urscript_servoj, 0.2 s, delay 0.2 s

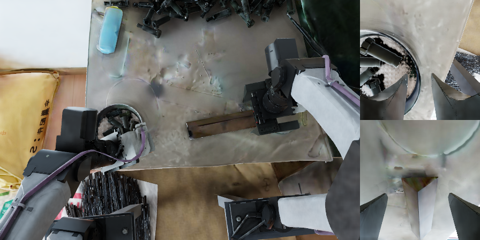R joints -2 95 55 -51 4 83, 261 -219 29, -3 -7 -100, -100 -8 3, 86. L joints -13 67 30 -33 29 61, 195 129 35, 17 -53 -83, -97 -21 -7, 33. Camera 102 -4 704, 24 -2 -97, -10 -100 0
servoj([-0.0416, 1.6590, 0.9623, -0.8933, 0.0725, 1.4477]) # right
rq_move(2) # right
servoj([-0.2241, 1.1759, 0.5202, -0.5737, 0.5049, 1.0623]) # left
rq_move(159) # left

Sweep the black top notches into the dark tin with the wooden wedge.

servoj([-0.0840, 1.5973, 1.1925, -1.1653, 0.0712, 1.4070]) # right
rq_move(1) # right
servoj([-0.1798, 1.1584, 0.7287, -0.8086, 0.5143, 1.1266]) # left
